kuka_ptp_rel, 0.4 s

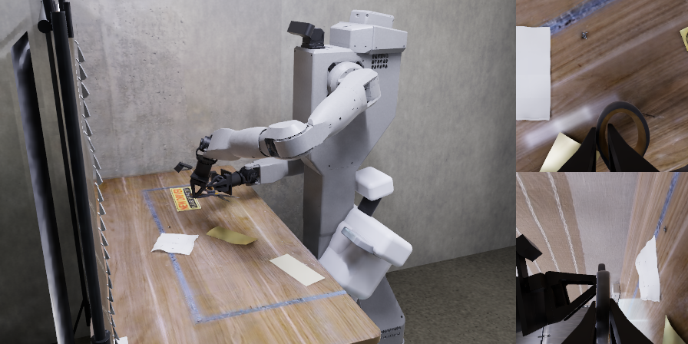R joints 21 -4 11 110 -89 -11 1, 506 -66 124, 93 38 0, 0 1 -100, 10. L joints 75 35 -97 -99 126 39 -54, 584 15 133, 29 -12 -95, -43 -90 -1, 9. Camera 957 1766 874, -32 -88 -34, -94 34 0

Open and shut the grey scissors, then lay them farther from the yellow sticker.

R: PTP_REL {A1 1.85, A2 2.18, A3 1.20, A4 0.86, A5 2.63, A6 5.92, A7 0.32}
R: GRIP(0.0)
L: PTP_REL {A1 -0.16, A2 0.14, A3 0.17, A4 -0.22, A5 1.20, A6 -1.49, A7 -1.69}
L: GRIP(0.0)
